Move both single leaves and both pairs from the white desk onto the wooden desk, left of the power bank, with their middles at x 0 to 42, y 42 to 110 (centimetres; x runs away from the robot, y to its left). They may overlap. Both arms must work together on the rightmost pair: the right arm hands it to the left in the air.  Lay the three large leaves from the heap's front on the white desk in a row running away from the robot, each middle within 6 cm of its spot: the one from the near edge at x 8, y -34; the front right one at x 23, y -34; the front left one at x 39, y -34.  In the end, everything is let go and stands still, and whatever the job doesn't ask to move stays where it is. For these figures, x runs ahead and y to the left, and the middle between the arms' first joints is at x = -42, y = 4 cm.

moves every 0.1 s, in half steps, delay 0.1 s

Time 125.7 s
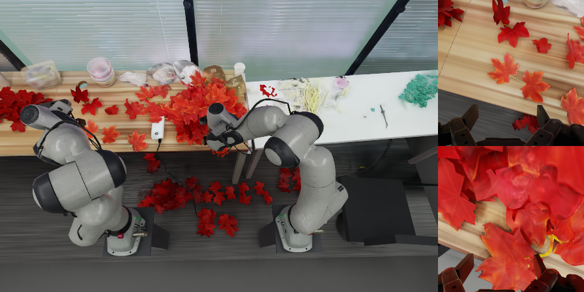C565 R504820404502600501590498543088e567676341 L331767399489593536596500528087e416657300

R520504485
R520504485
R519502487
R516498490
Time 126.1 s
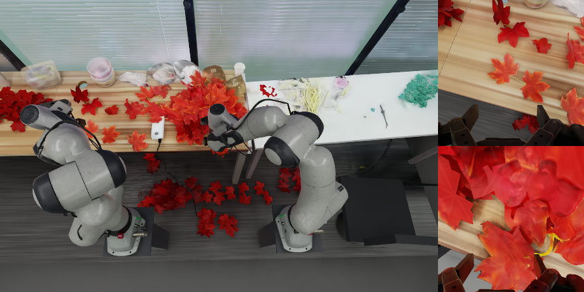C565 R505822403501600500591499542088e567676341 L331767399489593536596500528087e416657300

R510492495
R506488496
R501488498
R499492497
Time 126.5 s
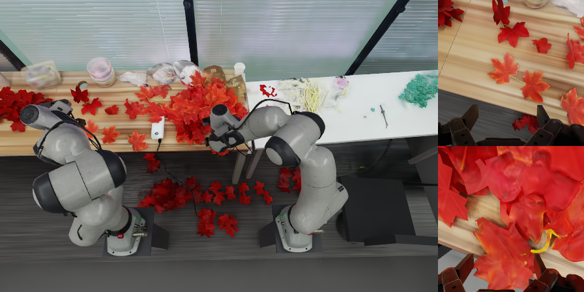C565 R507822402500600500591500541088e568676340 L331767399489593536596500528087e416657300

hold
hold
R499504497
R498504499
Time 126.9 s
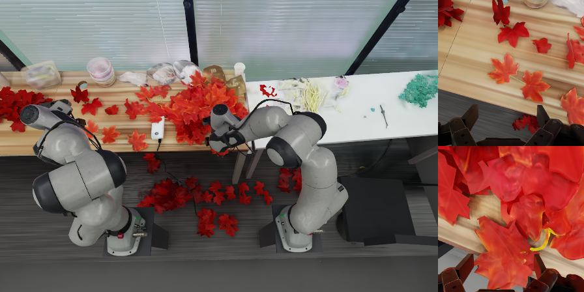C565 R507821402500600500591500542088e569675340 L331767399489593536596500528087e416657300

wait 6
R496516501
R493530502499498497500
R493536502
R490540505
R486534510
R485530514
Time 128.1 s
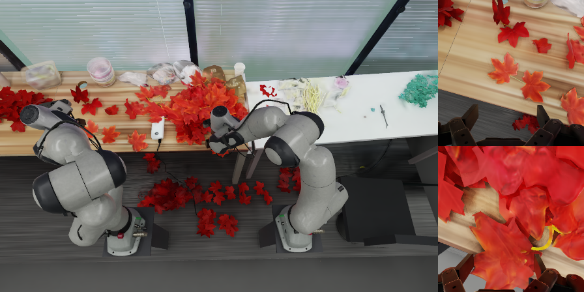C565 R508825400502600498591500542088e567676341 L331767399489593536596500528087e416657300

R486526516
R486524516
R488518517
R488512517
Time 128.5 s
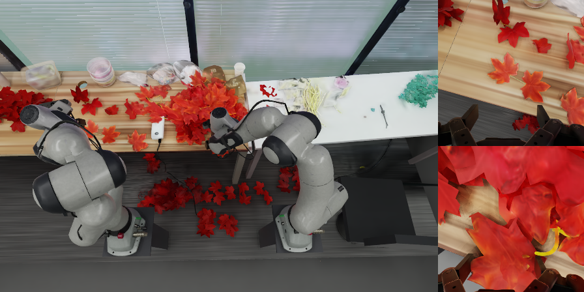C565 R507828400502600497591500542088e566678343 L331767399489593536596500528087e416657300

R488508517
R488506517
R491506516
R496506511
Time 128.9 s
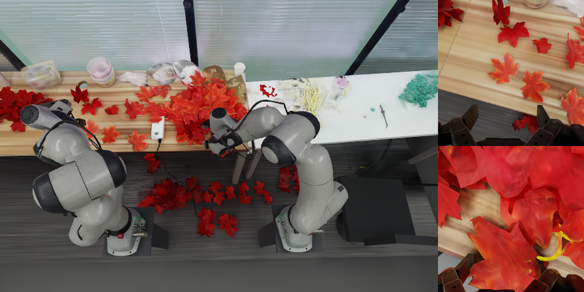C565 R506829401501600498591500542088e566679343 L331767399489593536596500528087e416657300

R499504508
R503502505
R505502504503498499474
R506502502500498500474
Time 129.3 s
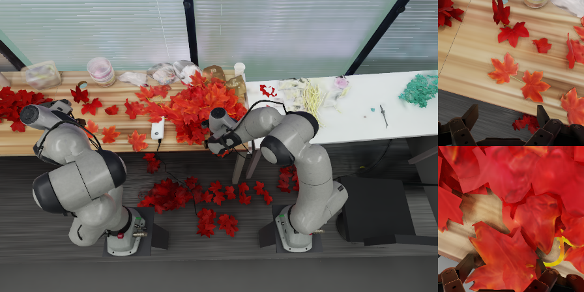C565 R505829402500600499590500543087e565680343 L331767399489593536596500528087e416657300

R504502501500498500475
R500500500500500500483
R500500500500500500483
R499494502500500500483
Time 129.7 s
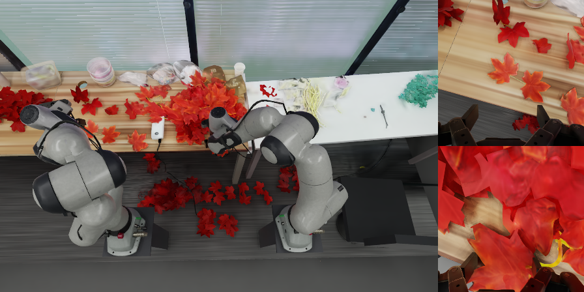C565 R505828403500600500590500543079e565680343 L331767399489593536596500528087e416657300

R499494502
R503484499
R506472496
R515454501
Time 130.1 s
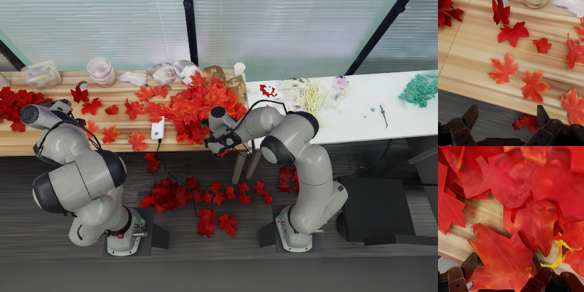C565 R505828403500600500590500543079e565679343 L331767399489593536596500528087e416657300

R522434505
R525430506
R530432506
R526450498
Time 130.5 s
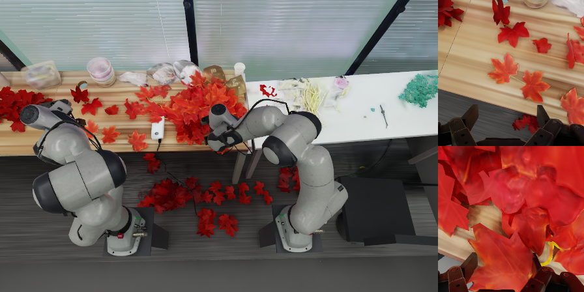C565 R505823406500600502590500543079e567678342 L331767399489593536596500528087e416657300

R524466491
R520480485
R518484483
R518486483
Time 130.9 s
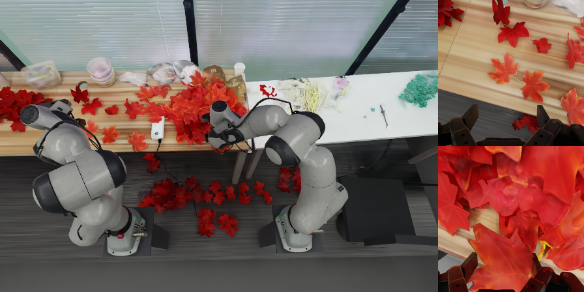C565 R506819407500600502590499543079e568676341 L331767399489593536596500528087e416657300

R518484483
R516484484
R511486485
R504488487
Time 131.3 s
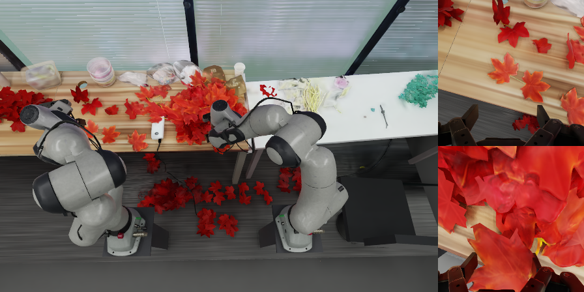C565 R508818407501600501590499543079e569675340 L331767399489593536596500528087e416657300

R499494489
R498500493
R497504497
R497504501
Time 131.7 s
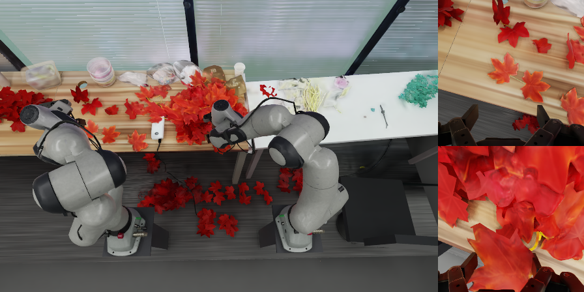C565 R508817405500600500590500543079e570673339 L331767399489593536596500528087e416657300

R497504503
R496504505
R496504505
R496504505
R496504505
R496504505
R496504505
R515496511
R534488518
R558476528500504500490
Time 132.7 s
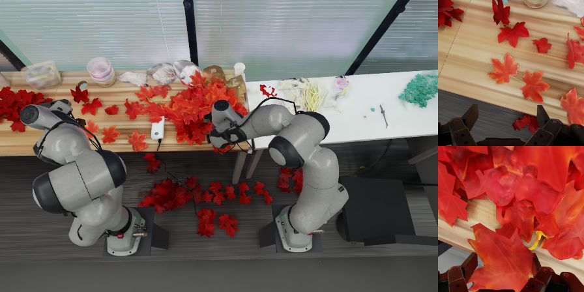C565 R509817405500600499590500543079e571673339 L331767399489593536596500528087e416657300

R578466530
R590456528500506500490
R597452519501506498490
R601450514501506498490
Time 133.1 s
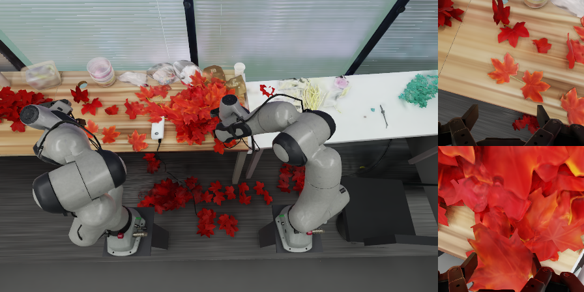C565 R518815412499600500591501541079e575672340 L331767399489593536596500528087e416657300

R599452512501506498490
R577460502
R578468501499506497490
R582474502499506497490
